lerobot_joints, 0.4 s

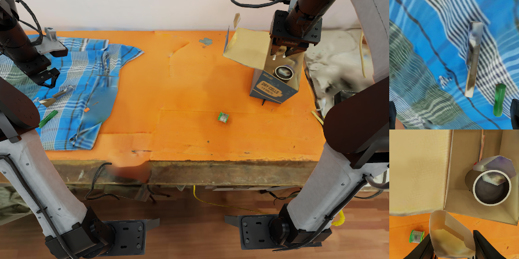R joints 0 118 126 -84 3 14, 434 -241 224, 23 -5 -97, -24 -97 -1, 31. L joints 22 139 136 -75 -15 64, 461 464 124, 9 31 -95, -63 -72 -30, 98. Camera 57 3 567, 41 -3 -91, -4 -100 2
{"right_j1.pos": -0.1, "right_j2.pos": 118.1, "right_j3.pos": 125.7, "right_j4.pos": -84.4, "right_j5.pos": 2.8, "right_j6.pos": 13.6, "right_grip.pos": 32, "left_j1.pos": 22.3, "left_j2.pos": 138.7, "left_j3.pos": 136.2, "left_j4.pos": -75.5, "left_j5.pos": -15.1, "left_j6.pos": 63.5, "left_grip.pos": 100}

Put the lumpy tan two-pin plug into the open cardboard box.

{"right_j1.pos": -6.4, "right_j2.pos": 126.6, "right_j3.pos": 130.2, "right_j4.pos": -79.1, "right_j5.pos": 4.6, "right_j6.pos": 17.1, "right_grip.pos": 0, "left_j1.pos": 22.3, "left_j2.pos": 138.7, "left_j3.pos": 136.2, "left_j4.pos": -75.5, "left_j5.pos": -15.1, "left_j6.pos": 63.5, "left_grip.pos": 100}
